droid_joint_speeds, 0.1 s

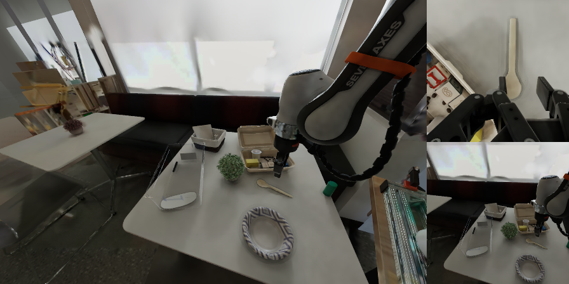R joints -4 11 -1 -154 0 164 -11, 403 -36 112, -2 0 -100, -8 100 0, 40. Camera 334 401 518, 56 -62 -56, -77 -63 -7

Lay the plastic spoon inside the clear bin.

[-0.01, 0.04, 0.00, 0.00, 0.00, 0.04, 0.00, 0.54]
